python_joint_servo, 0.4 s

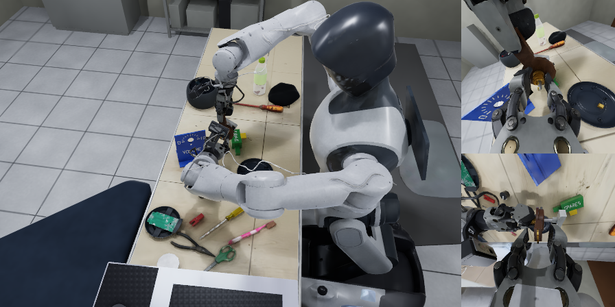R joints 59 -76 -47 -81 79 47 59, 453 -83 245, 8 13 -99, -19 -97 -14, 40. L joints -19 -68 43 -71 35 -35 57, 445 -49 180, -18 -97 -14, -94 21 -26, 24. Camera 291 835 1122, 9 -64 -76, -99 -15 1
right.servo_j([1.036, -1.327, -0.814, -1.419, 1.382, 0.826, 1.035])
right.gripper.move(0.040)
left.servo_j([-0.330, -1.194, 0.753, -1.234, 0.609, -0.607, 0.996])
left.gripper.move(0.024)

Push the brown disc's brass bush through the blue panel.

right.servo_j([1.066, -1.375, -0.891, -1.430, 1.473, 0.768, 0.993])
left.gripper.move(0.000)
